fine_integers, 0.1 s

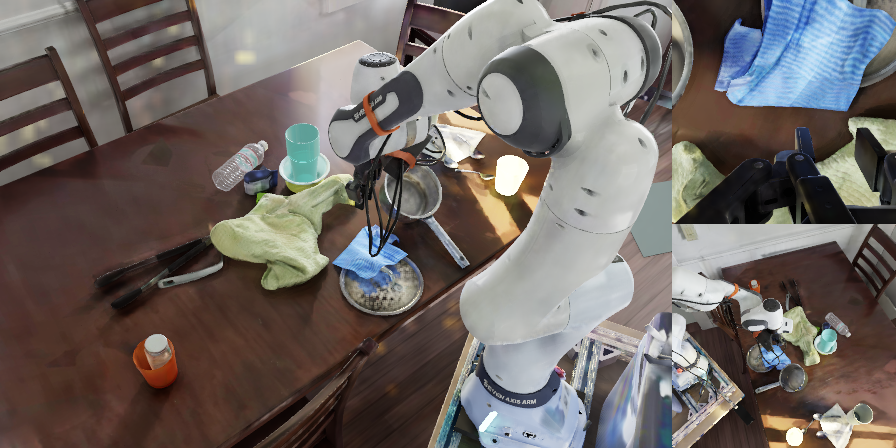R 394 -263 190, 2 0 -100, 8 100 0, 33. Camera 63 586 1060, 29 -63 -72, -90 -43 1
39384,-26273,19000,1289,31212,26,3320

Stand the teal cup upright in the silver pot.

47295,-30232,21761,1435,31385,31,3323
